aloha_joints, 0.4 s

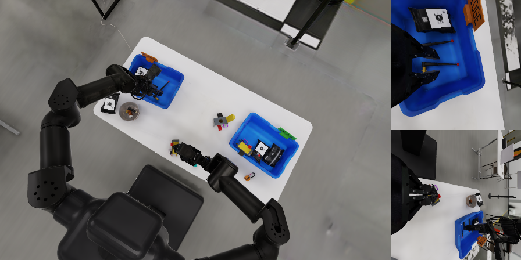R joints 108 -134 -78 -116 -49 23 16, 314 54 120, -2 72 -70, 100 4 1, 0. L joints -74 48 -94 -67 98 45 12, 549 336 36, 34 -7 -94, -17 -99 1, 37. Camera 292 -82 1152, 15 9 -98, 52 -85 0
[-1.294, 0.842, -1.639, -1.173, 1.715, 0.783, 0.214, 0.36, 1.892, -2.340, -1.359, -2.030, -0.863, 0.406, 0.278, 0.00]

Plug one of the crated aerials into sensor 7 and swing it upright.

[-1.278, 0.812, -1.651, -1.128, 1.690, 0.761, 0.181, 0.35, 1.892, -2.340, -1.359, -2.030, -0.863, 0.406, 0.278, 0.00]
